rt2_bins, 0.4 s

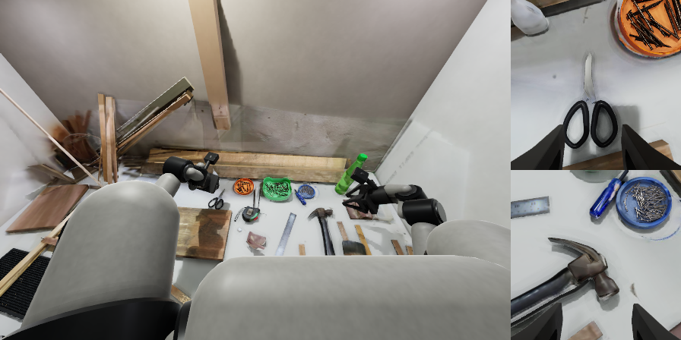R 421 -272 149, 37 52 -77, 82 -58 1, 41. L 507 235 129, 47 -17 -87, -34 -94 0, 35. Base. Camera 65 62 673, 70 0 -72, 0 -100 0

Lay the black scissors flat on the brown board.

0 128 128 128 128 128 128 135 128 128 128 128 128 128 155 138 127 128
